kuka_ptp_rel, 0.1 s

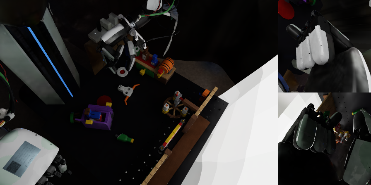R joints 28 -34 48 -29 -53 -50, 429 -281 215, -1 42 -91, -100 -2 0, 24, tips 38 96 70, 40 47 74, 24 75 5, 40 72 -8, 55 71 -20. L joints 31 -52 59 93 -68 55, 340 67 107, 34 -32 -89, -60 -80 6, 29, tips 17 -100 81, 18 -44 82, 14 -73 18, 31 -74 7, 48 -74 -3. Camera 628 -214 665, -28 38 -88, 80 59 0

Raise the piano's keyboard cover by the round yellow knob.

R: GRIP(28.1)
L: PTP_REL {A1 -1.08, A2 -3.79, A3 3.23, A4 2.15, A5 -2.11, A6 0.76}
L: GRIP(35.5)
